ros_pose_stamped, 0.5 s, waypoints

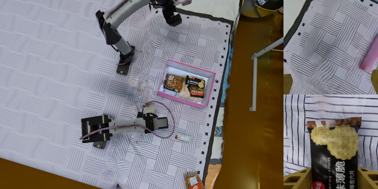R 217 -85 42, -10 31 -95, 99 9 -8, 50. L 218 407 321, 44 26 -86, 51 -86 0, 94. Camera 215 -168 1097, -5 19 -98, 96 27 0
right_pose: {position: {x: 0.2167, y: -0.0848, z: 0.0419}, orientation: {x: -0.671, y: -0.723, z: -0.078, w: 0.144}}
right_gripper: {position: 0.0496}
left_pose: {position: {x: 0.2176, y: 0.4074, z: 0.3215}, orientation: {x: -0.929, y: -0.257, z: -0.257, w: 0.069}}
left_gripper: {position: 0.0944}

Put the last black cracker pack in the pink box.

right_pose: {position: {x: 0.3019, y: -0.0104, z: 0.1679}, orientation: {x: -0.846, y: -0.493, z: -0.184, w: 0.091}}
right_gripper: {position: 0.0477}
left_pose: {position: {x: 0.2175, y: 0.4076, z: 0.3218}, orientation: {x: -0.929, y: -0.257, z: -0.257, w: 0.068}}
